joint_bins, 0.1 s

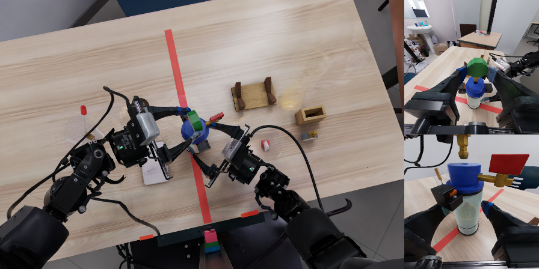R joints 3 8 -19 44 -14 21 48, 291 -9 92, 72 69 -5, 69 -72 0, 60. L joints -38 -41 72 73 -31 -37 -31, 295 -1 210, 21 -97 -10, -98 -21 0, 42. Camera 148 15 779, 21 -5 -98, -21 -98 1

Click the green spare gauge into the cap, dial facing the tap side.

128 128 128 128 128 128 128 53 128 128 128 127 129 128 127 0
